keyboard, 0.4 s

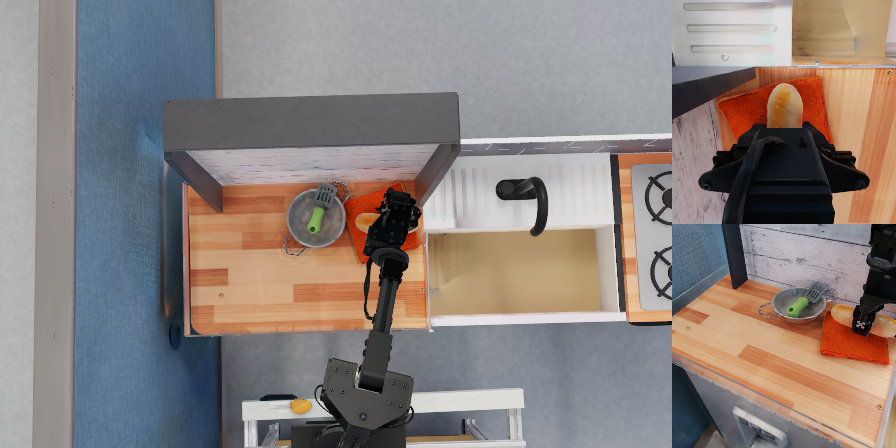R 84 1113 111, 0 100 2, 3 2 -100, 32. Camera 1156, 0 100 10, 100 0 0

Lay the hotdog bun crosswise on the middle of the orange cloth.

> x11
